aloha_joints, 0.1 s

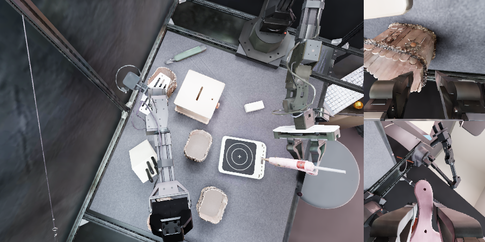R joints 12 -5 22 86 21 142, -177 26 306, -53 79 -33, -61 -8 79, 22. L joints 28 48 -38 10 50 -56, 349 -91 76, 36 -37 -86, 22 93 -31, 37. Camera 135 148 914, 7 -20 -98, -94 -35 0
[0.491, 0.835, -0.660, 0.177, 0.875, -0.979, 0.68, 0.202, -0.095, 0.384, 1.507, 0.360, 2.471, 0.41]

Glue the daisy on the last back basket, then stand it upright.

[0.490, 0.846, -0.672, 0.176, 0.882, -0.977, 0.61, 0.202, -0.095, 0.384, 1.507, 0.360, 2.471, 0.00]
